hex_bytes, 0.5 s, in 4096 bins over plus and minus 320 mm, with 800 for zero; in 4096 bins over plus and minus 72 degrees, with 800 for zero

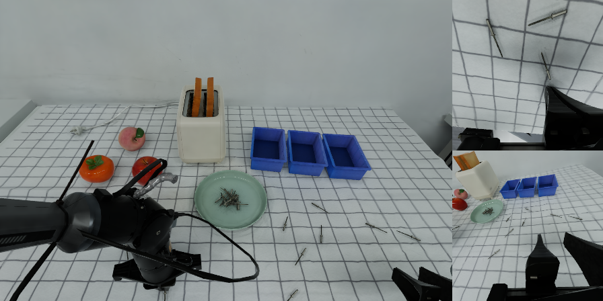R 311 408 150, -12 55 83, 99 14 5, 42. L -108 499 171, -1 100 -2, 99 1 14, 2. Camera 513, 1 67 74, 100 -2 0

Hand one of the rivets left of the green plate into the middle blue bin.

7B65FF8229C155C96A9DC812A576BB4FC7978EBFFF
